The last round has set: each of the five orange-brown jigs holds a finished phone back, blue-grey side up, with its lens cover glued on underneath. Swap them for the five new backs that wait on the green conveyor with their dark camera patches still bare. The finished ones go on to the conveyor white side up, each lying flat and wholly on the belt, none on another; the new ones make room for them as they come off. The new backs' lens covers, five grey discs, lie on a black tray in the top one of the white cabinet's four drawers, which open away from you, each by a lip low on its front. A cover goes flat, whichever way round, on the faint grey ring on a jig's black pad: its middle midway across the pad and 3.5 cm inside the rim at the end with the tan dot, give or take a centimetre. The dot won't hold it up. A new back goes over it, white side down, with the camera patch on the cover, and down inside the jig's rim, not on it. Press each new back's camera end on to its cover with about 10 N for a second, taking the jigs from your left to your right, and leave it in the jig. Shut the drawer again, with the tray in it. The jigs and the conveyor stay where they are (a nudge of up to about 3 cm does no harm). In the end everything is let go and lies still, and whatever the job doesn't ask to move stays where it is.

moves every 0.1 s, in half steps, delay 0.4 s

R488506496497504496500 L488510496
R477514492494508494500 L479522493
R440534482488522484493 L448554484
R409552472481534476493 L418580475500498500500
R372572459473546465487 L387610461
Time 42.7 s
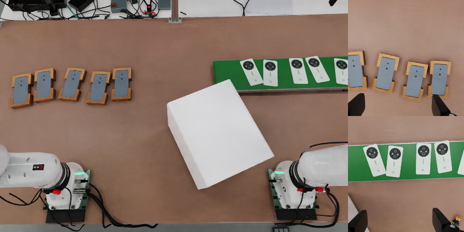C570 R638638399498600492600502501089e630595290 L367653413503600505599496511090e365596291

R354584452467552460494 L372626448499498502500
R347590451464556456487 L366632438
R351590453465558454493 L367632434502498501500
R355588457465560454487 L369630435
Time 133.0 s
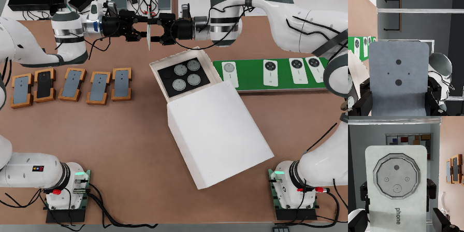C570 R465662397400500497500600500089e611618325 L470662402600502500502400501073e371601303

L502502508
hold
hold
hold
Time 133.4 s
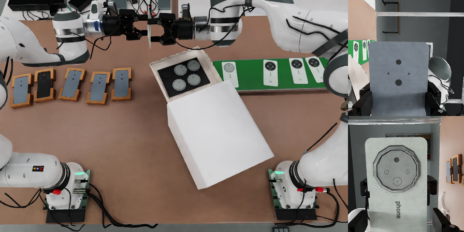C570 R465662397400500497500600500089e611618325 L471662405600500502500400501073e371602304

hold
hold
hold
hold
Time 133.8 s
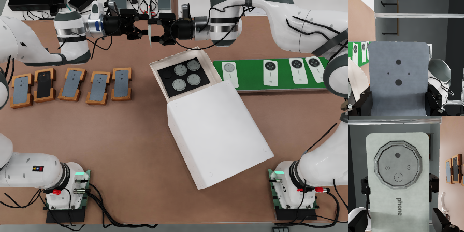C570 R465662397400500497500600500089e611618325 L471662406600500503500400501073e372602305

hold
hold
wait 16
R500500500500500500476
R500500500500500500476
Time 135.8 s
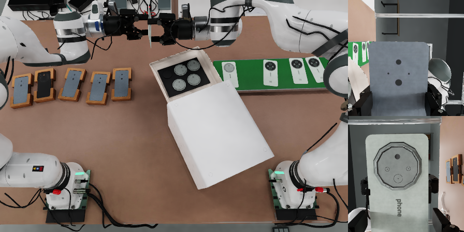C570 R465662397400500497500600500089e611618325 L471662406600500503500400501073e372602305

R500500500500500500477
R500500500500500500491
R500500500500500500491
R500500500500500500491
L500498500500500500517
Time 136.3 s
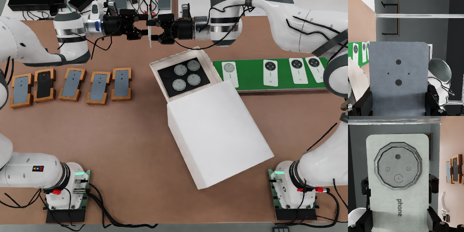C570 R465662397400500497500600500074e611618325 L471662406600500503500400501073e372602305

L500498500500500500517
R511502501 L500498500500500500517
R521502502499500497490 L500498500500500500506
R558508506498500490490 L503504495503504504500
R594512507500500482490 L506506489506508510500
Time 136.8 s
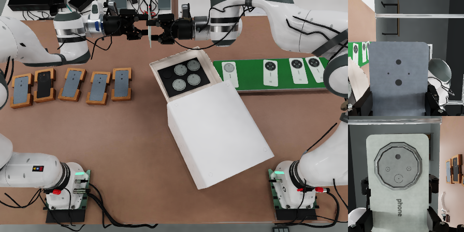C570 R465662397400500497500600500074e611618325 L471662406600500503500400501079e372602305

R641518507499498468490 L517516473515518524500
R680524503498498456490 L527524458522526539500
R704528500498500444490 L537528447531536553496
R714532494497502437490 L544530442537540563500
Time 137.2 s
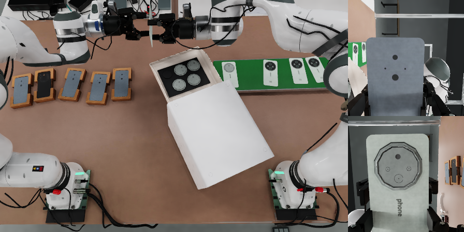C570 R467663399400501498501600501074e612617325 L471662406600500503500400500090e372602304

R714540489496504435490 L546530438540544566494
R709548486496504435490 L548532439541544567500
R700562482496504435490 L545536440541544567495
R694572480495504436490 L543538444541544567500
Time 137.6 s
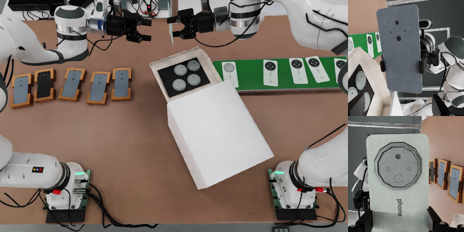C570 R489668405402519497519598503074e618610319 L475665398598519491517402488088e373601302

R683586475495506436490 L540540446541544567495
R678594472496506439490 L541540449541544567500
R668606465496506439490 L539540453541544567495
R663614462496506439490 L541540456540542566500
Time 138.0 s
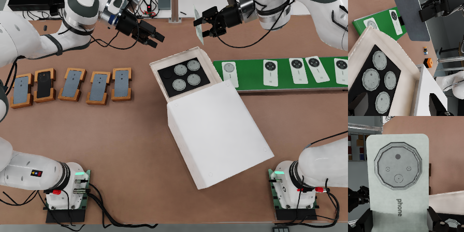C570 R519675408413549497549587505074e622602308 L482670386581554477543419461082e377599298

R658624459499508438490 L542542459540542566495
R651632458501508439490 L543544462537544567500
R646636455501508439490 L539552469532540563500
R645638452501508439490 L538556479531536557500
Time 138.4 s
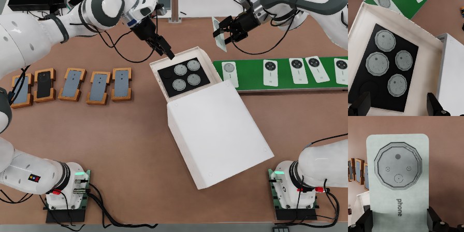C570 R543691407432573497573568505074e624600303 L489674374551583476554448433077e383599295

R642638455502508440490 L530570495524526544500
R638638458503508443490 L521580507520518535500
R621634464502508449490 L508592520512510524500
R605630468501508455490 L497600528507504517500
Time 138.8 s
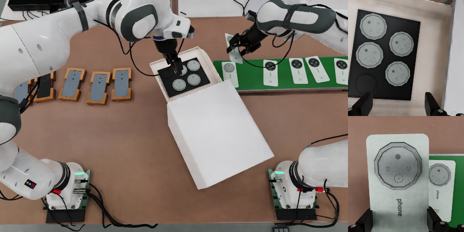C570 R565712404458591497591542506074e624600303 L495679362517598488547481414073e391602295

R577616475501508469490 L494600533503500511500
R555604482501508478490 L491600534505498507500
R534574487500506487490 L490580531505498507500
R524548490501506494490 L487560529506498506500
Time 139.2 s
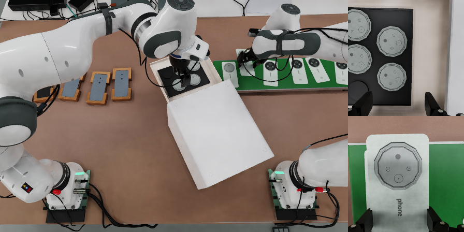C570 R585733399487599499599513506074e624601306 L499689358500600495539496408073e398605297

R515522492502506496490 L488536527506498506500
R514504494502506496490 L488524527506498506500
R513496493502506496490 L488518527506498506500
R513496493502508496490 L488518527506498506500
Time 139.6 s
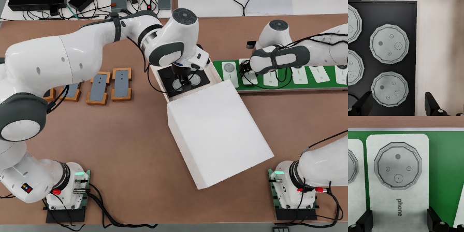C570 R592748397498600499600502505074e623605313 L500701359499600495539496408073e400608300

R513496493502508496490 L488518527506498506500
R513496493502508496490 L486518527506498506500
R511498492 L491520522504498505500
R509500491 L494518515
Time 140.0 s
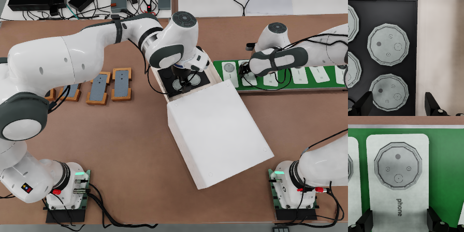C570 R592751397498600499600502506074e623606315 L500703359499600495539496408073e401608301

R507502490 L498514508
R505502491 L499512506
R503502495 L500508504
R500502496 L500506504
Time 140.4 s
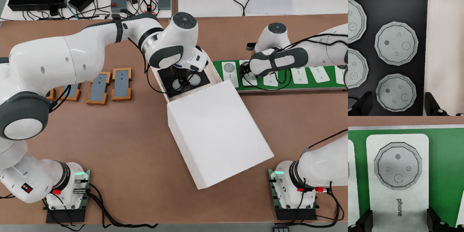C570 R593751397499600500600501503074e623606315 L498704361497600497540499408073e401609301

R500500496 L498504504
L498504504
L499502502
hold
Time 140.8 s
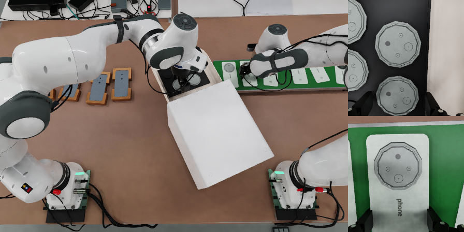C570 R593752396500600500600500502074e623606315 L498706362497600497540499408073e401609302

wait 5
R503498499500500500514 L500500500500500500471
R503496499500500500510 L500500500500500500471
R503496499500500500510 L500500500500500500474
R500496500 L500500500500500500491
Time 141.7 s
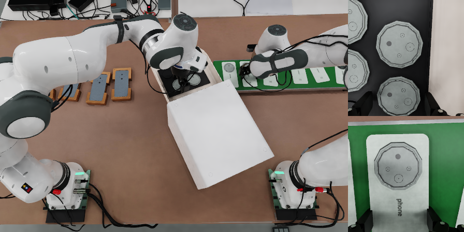C570 R593752396500600500600500502074e623606315 L498706362496600498540499408073e401610302

R501492498 L500500500500500500492
R501488498 L500500500500500500492
R514478499 L500490500
R526470498498504499500 L500482500
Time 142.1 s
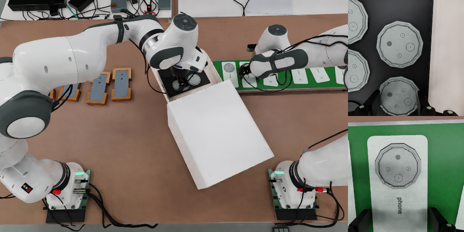C570 R593752396500600500600500502084e623606315 L498706362496600498540499408053e401610302

R555468500497508501500 L500454500
R578468498496512500500 L500428500
R605478499495516502500 L491402500
R621488498495518504500 L480384499499498502490
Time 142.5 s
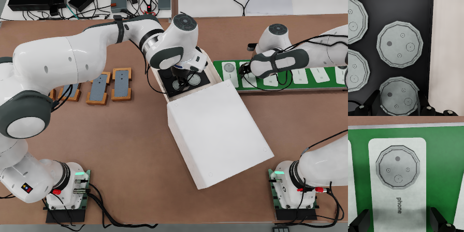C570 R594750397500600501600500502084e623605313 L498706362496600498540499408053e401609302

R612502498495516504505 L449392502497492501490
R598512498495514504505 L420404505497488501490
R564524498496508507505 L376430511496478498490
R538532500496504507500 L341452513495472497490
